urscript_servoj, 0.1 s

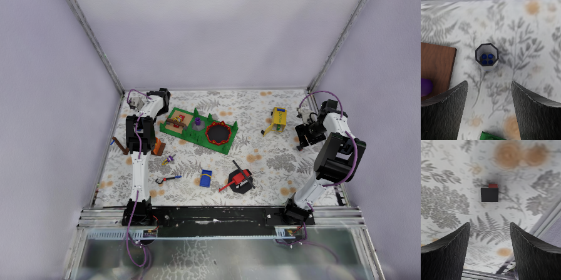R joints -23 104 76 -52 -10 -41, 323 -434 84, 24 9 -97, 34 -94 -1, 56. L joints -5 142 120 -71 -56 -93, 478 387 62, 5 84 -54, 100 -6 0, 58. Camera -170 14 965, 51 2 -86, 0 -100 -2
servoj([-0.3937, 1.8166, 1.3332, -0.9078, -0.1707, -0.7141]) # right
rq_move(95) # right
servoj([-0.0935, 2.4861, 2.0892, -1.2307, -0.9787, -1.6153]) # left
rq_move(88) # left

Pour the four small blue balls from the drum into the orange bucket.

rq_move(98) # right
servoj([-0.0951, 2.4837, 2.0923, -1.2467, -1.0243, -1.6218]) # left
rq_move(89) # left
